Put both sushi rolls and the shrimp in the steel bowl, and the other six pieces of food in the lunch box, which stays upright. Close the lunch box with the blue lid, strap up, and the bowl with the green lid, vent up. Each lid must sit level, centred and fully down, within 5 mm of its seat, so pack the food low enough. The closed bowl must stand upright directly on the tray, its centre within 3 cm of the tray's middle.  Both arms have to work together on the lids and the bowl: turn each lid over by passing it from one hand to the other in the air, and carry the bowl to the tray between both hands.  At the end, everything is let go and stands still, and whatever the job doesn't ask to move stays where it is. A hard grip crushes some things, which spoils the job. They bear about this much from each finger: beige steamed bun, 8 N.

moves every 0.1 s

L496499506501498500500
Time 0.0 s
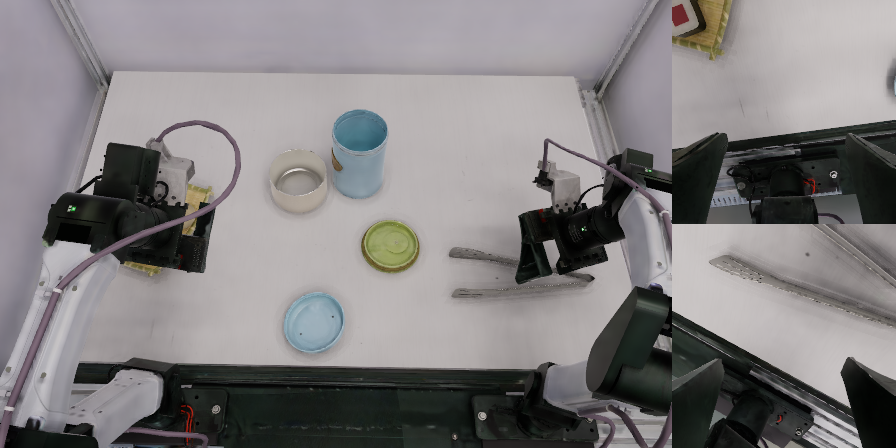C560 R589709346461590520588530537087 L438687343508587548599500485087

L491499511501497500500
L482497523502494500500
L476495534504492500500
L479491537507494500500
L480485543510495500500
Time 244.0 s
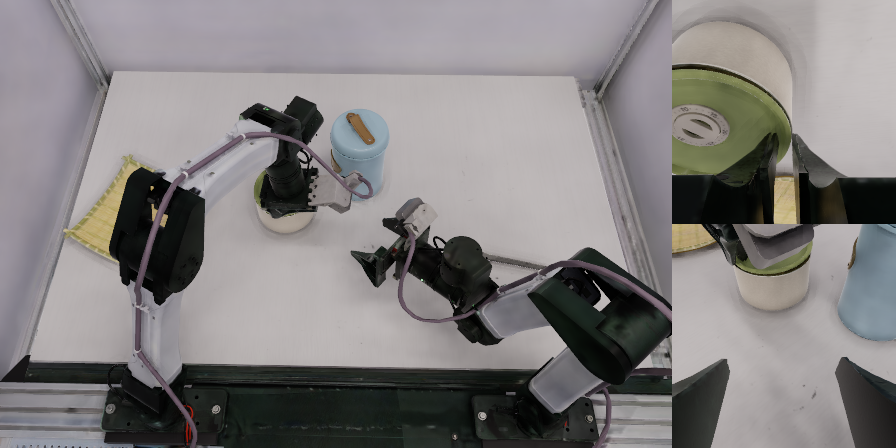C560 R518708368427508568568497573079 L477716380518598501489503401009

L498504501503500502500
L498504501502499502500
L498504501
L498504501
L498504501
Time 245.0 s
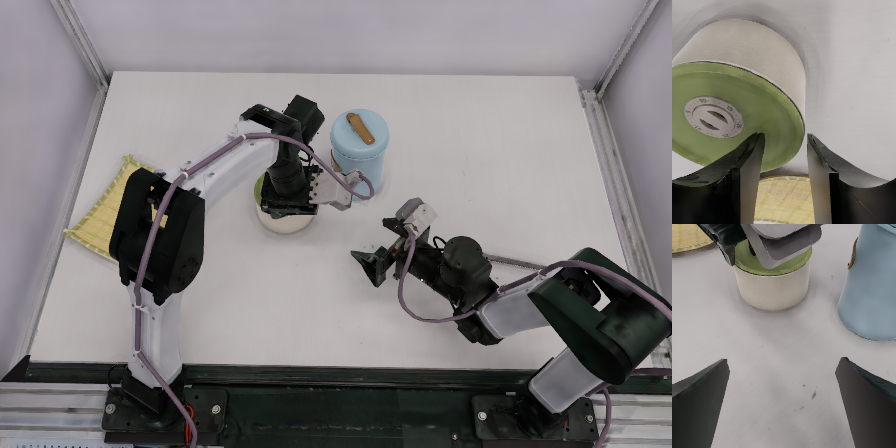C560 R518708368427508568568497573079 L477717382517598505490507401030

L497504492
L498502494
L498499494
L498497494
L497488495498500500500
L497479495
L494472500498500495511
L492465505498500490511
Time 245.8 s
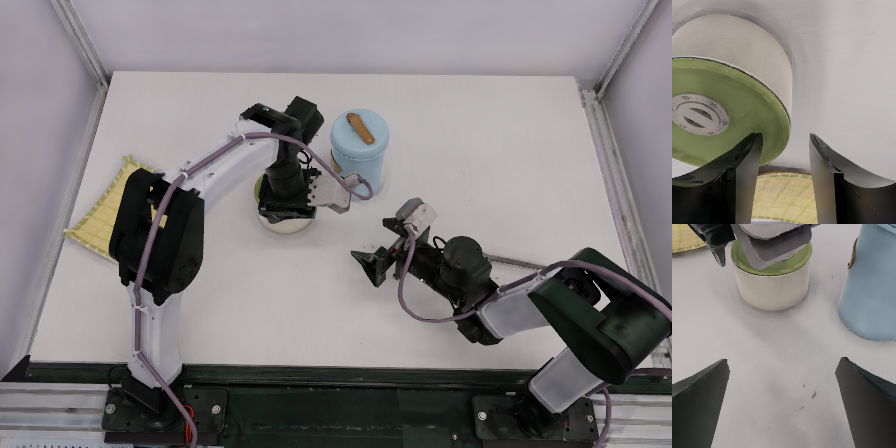C560 R518708368427508568568497573079 L476715380517599502490503401037

L490466514498500482525
L485468520499501477518
L484472521498502473530
L487475520499504470519
R495502504 L492478521499505469515
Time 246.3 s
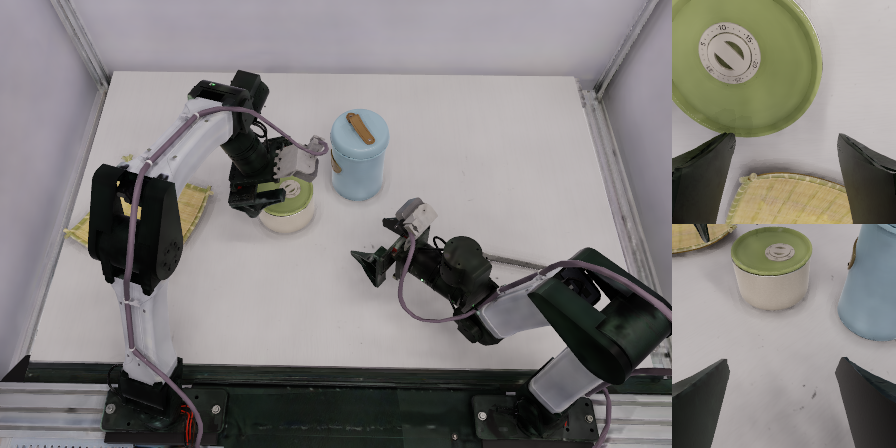C560 R518708368427508568568497573079 L467711386537593498496500400075

R491504508 L494483521499506468500
R480509516 L495491521498506468500
R470513526 L494497519497506469500
R471507524 L498496512498505475500
R471505526503502502500 L502496510500505478500
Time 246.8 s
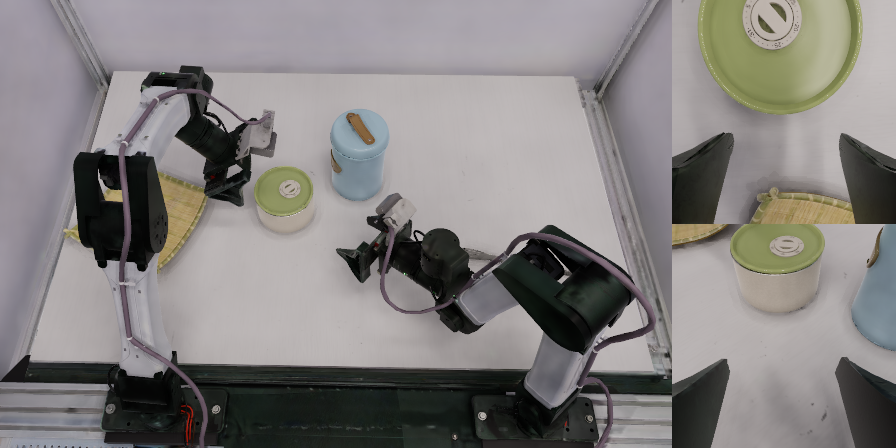C560 R510714372425511566566497575079 L459713395566575494495497400078

R472504527503503502500 L504496508501504481500
R469506531503503502500 L504498510501504482500
R472508529502503502500 L504504509501503485500
R478507524502503501500 L502506507501501488500
R482505520502503501500 L503504505502501491500
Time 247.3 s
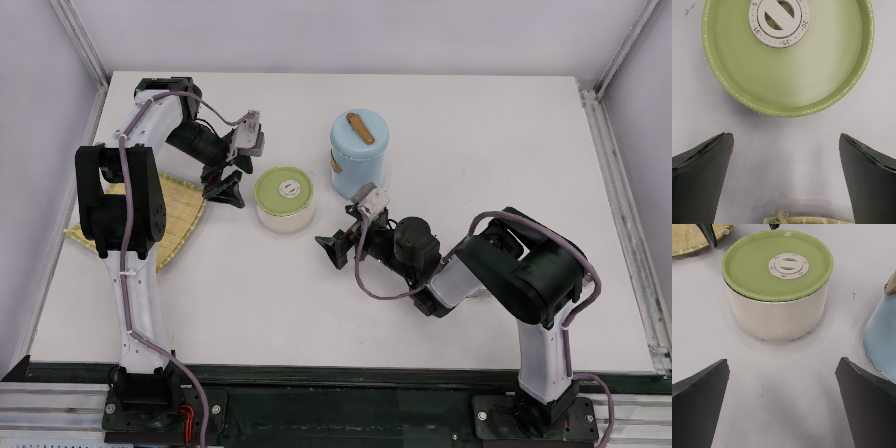C560 R501717380425509566566496575079 L459717396575565491492496400078

R484504517501503501500 L505503504502501492500
R486504515501503501500 L505506504502501493500
R489505513500503501500 L503507503501500494500
R491506512500503500500 L503508503501500495500
R492507512500503500500 L503507503501500495500
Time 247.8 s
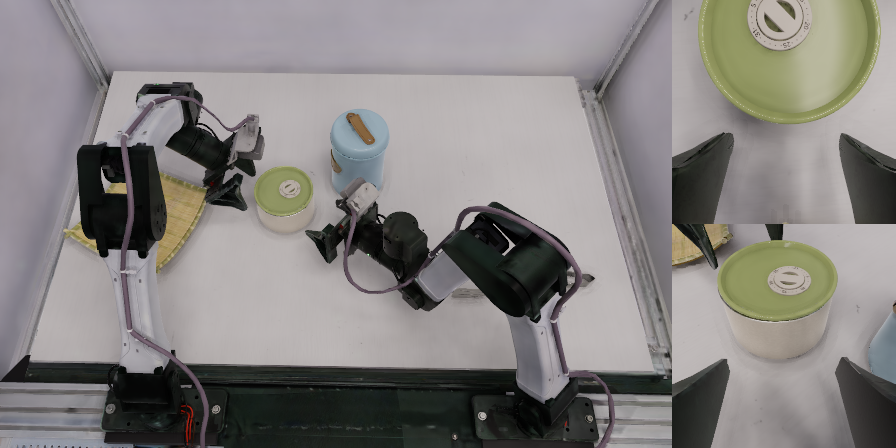C560 R497718384425507566566496575079 L460719396577563491491497400078

R491507511 L503507504501500496500
R490508511 L503508503501500496500
R492507509 L503506503501500496500
R494506508 L503503502501500496500
R497505507 L503500503501500496500
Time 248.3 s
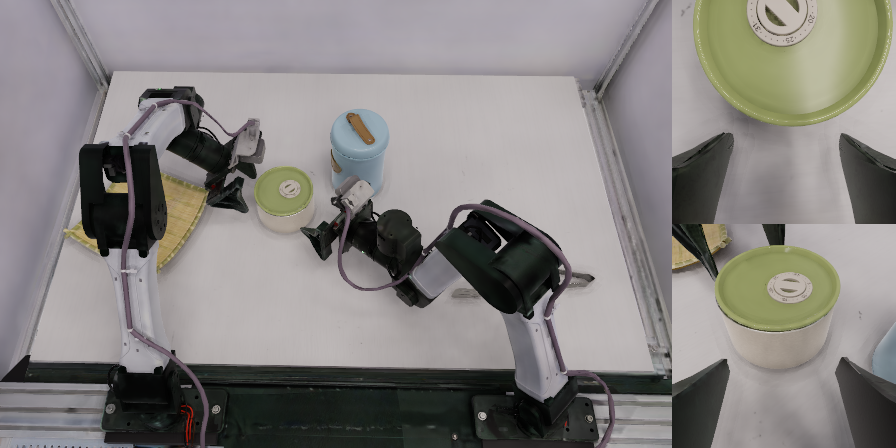C560 R494718385425507566566496575079 L460722397577563491491498400078

R498506506 L503499502501500496500
R498506506 L503499502500500496500
R498506506 L503499501500500496500
R498505505 L502499501500500496500
R499504502 L501498501
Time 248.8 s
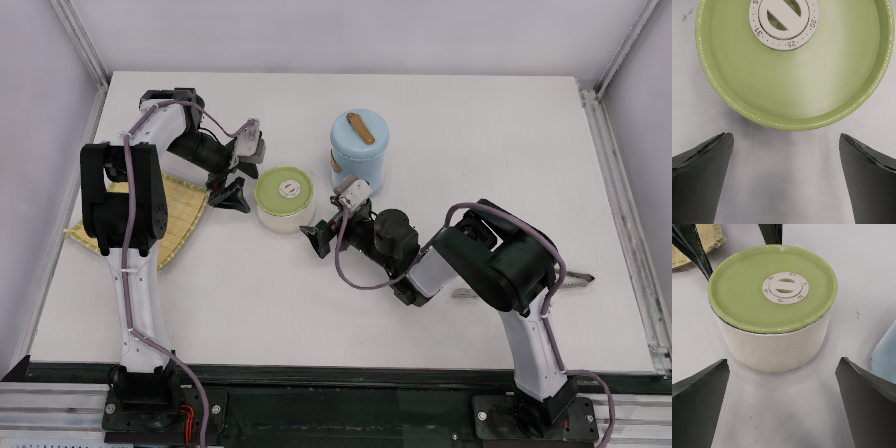C560 R494719386427507568568496574079 L461722397579561491491498400078

R500502501 L500498501
L499498501
hold
hold
hold
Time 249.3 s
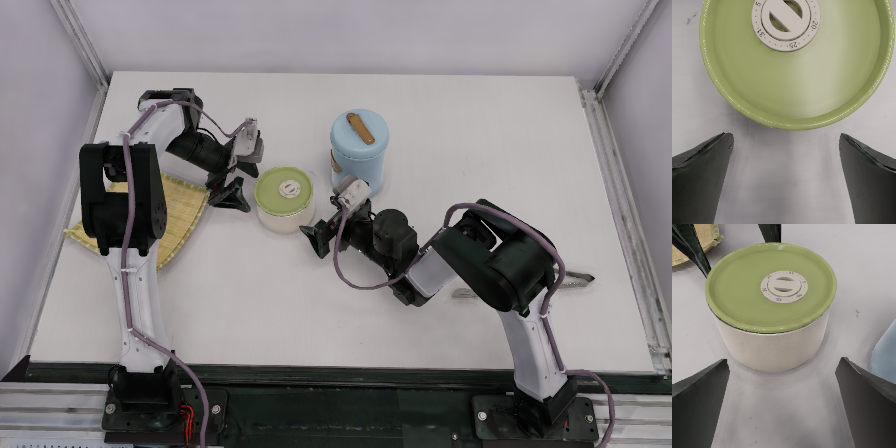C560 R494720387427508568568496573079 L461722397580560492491498400078

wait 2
R496499501 L500498500
R492498502 L500497500
R488500506 L506498500
R487503508 L512500500
R488506509 L516502500
R490508509 L518503500
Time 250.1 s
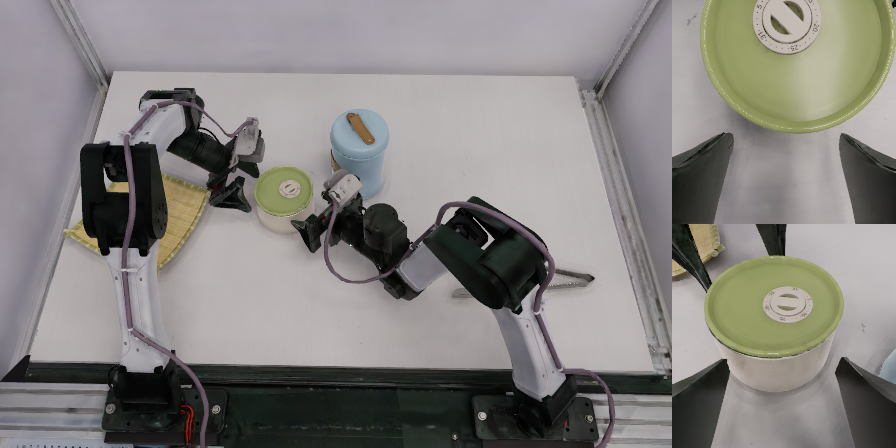C560 R490720390427507568568496573079 L462722397580560492491498400078

R491502506499500500500 L520501497
R491497503500499501500 L519500495499500500500
R489488500502498503500 L520494493498501498500
R486482499504497505500 L523489491498502496500
R487482498504497505500 L522489491498502495500
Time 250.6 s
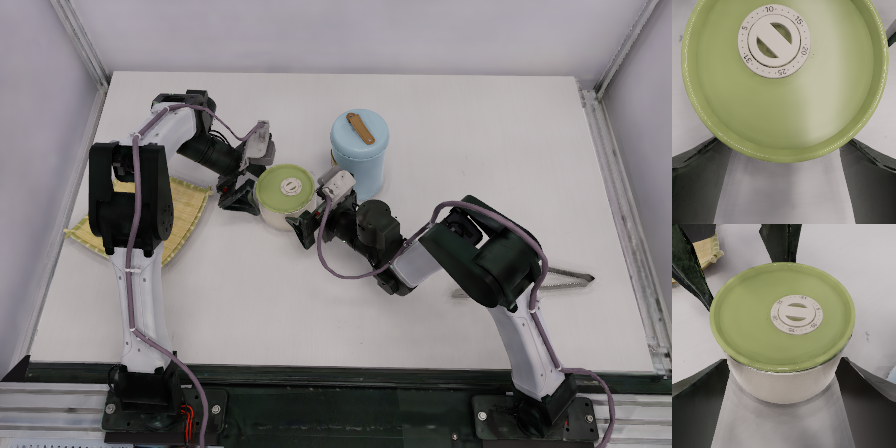C560 R487719391427506568568496573079 L466724396579560490490496401078

R488481499504497505500 L523488490498502495500
R488481498504497505495 L522488489498502495495
R488481498504497505495 L522487489498502495495
R488478498504497505495 L522484489498502495495
R489476498504497505507 L522482489498502495507
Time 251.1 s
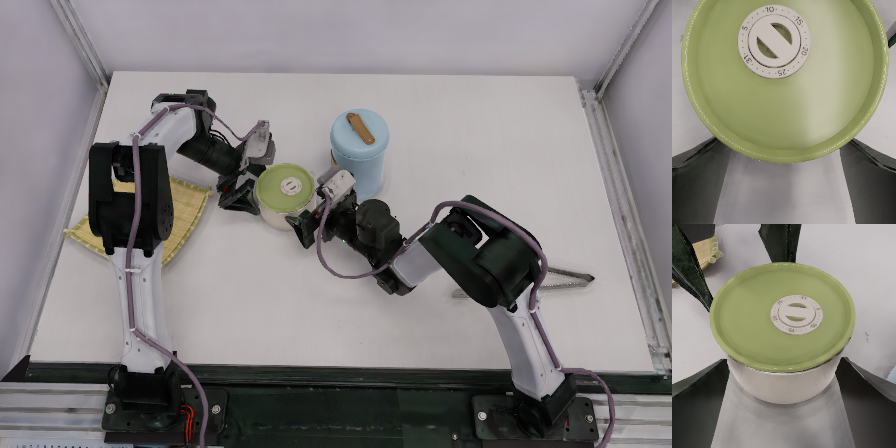C560 R487719392427506568568496573079 L466724397580560490491496400078

R489472497504497505500 L522478489498502495500
R489468497504497505500 L522473489498502495500
R489463497504497505500 L522468489498502495500
R489458497504497505500 L522463489498502495500
R489457497505496505500 L522461489498502495500
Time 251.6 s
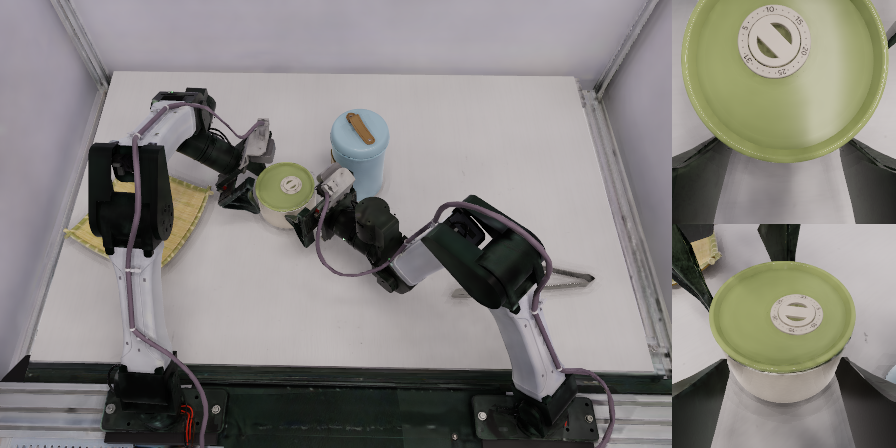C560 R487719392428508568568497573079 L466723397579560490491496400078

R489457496505496505500 L522462488498502495500
R489461496506496506500 L522465488498502495500
R489464496506496506500 L522468488499502495500
R489465496506496506500 L522469488499502495500
R489466496506496506500 L522470488499502495500
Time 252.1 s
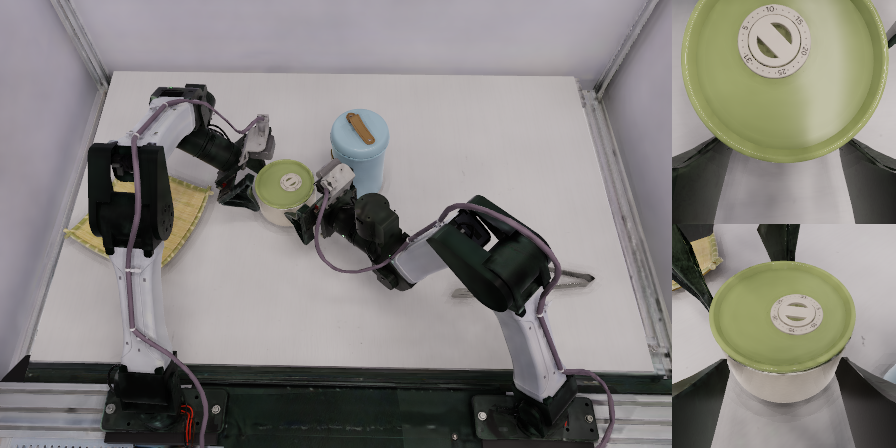C560 R487716392428508569569497573079 L466721397579560490491496401078

R489466496506496506500 L522470488499502495500
R489465496506496506500 L522470488499502495500
R489467496506496506500 L521471489499502495500
R489468496506496506500 L521473489499502495500
R489470496506496506500 L521474489499502495500
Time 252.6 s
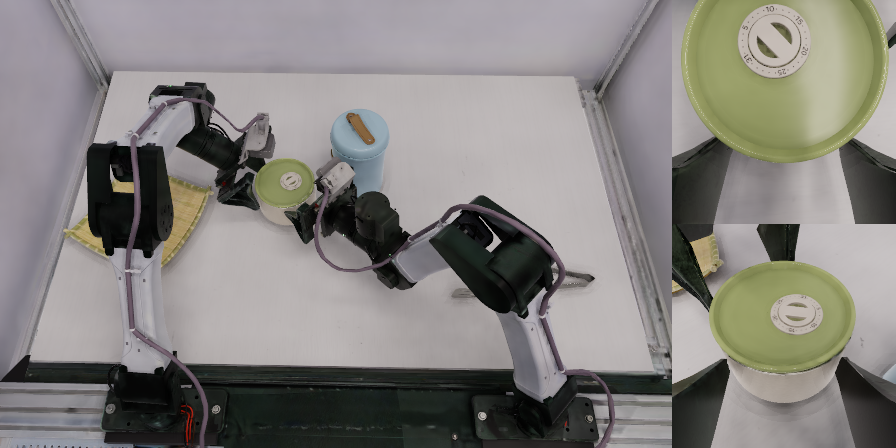C560 R487715392428509569569497573079 L466720397579560490491496401078

R489470496506496506500 L521475489499502494500
R489470496506496506500 L521475489499502494500
R488466496506496506500 L520470489499502494500
R486461496506496506500 L519466488499502494500
R480452495506495506500 L512457488499501494500
R474445494506494506500 L505450487499500494500
R462442493506491506500 L492446485499497494500
R453442490506489506500 L483447483499495494500
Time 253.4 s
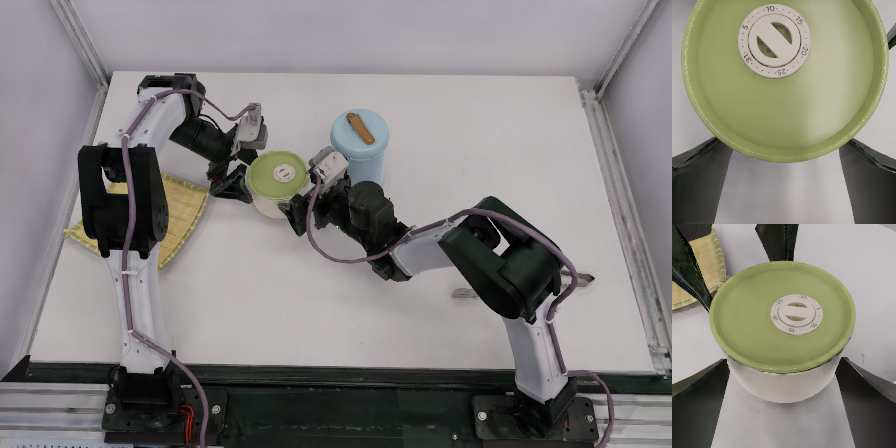C560 R483708393427509568568497573079 L462713397579561493494496400077

R459451489506490506500 L490456482499497494500
R457460487506488506500 L487465481498496494500
R455468487505486505500 L485473482498496494500
R457471487505487505500 L487477483498496494500
R449475487505485505500 L480479482499495494500
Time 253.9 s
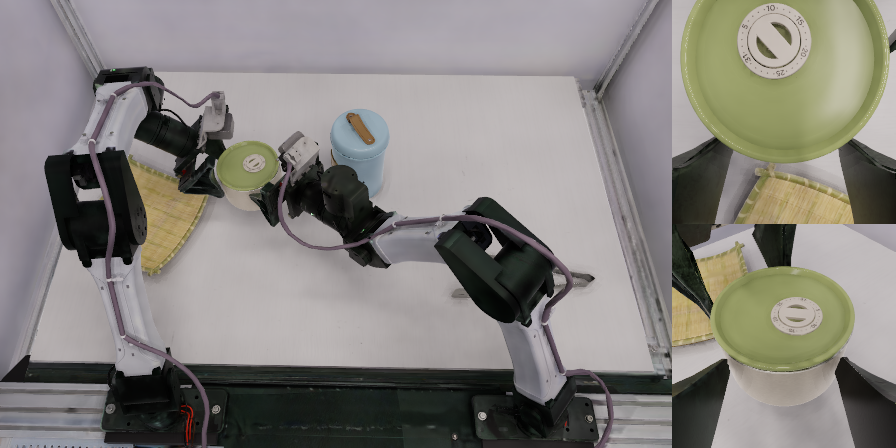C560 R471700393422507563563496578078 L449705395580560500504496400077

R447481485504483505500 L477483482499494494500
R452485485504484504500 L483487483499496494500
R449486483503483505500 L481488482499495494500
R448487482503483504500 L480488482499495495500
R453486482504484505500 L484487483500496495500
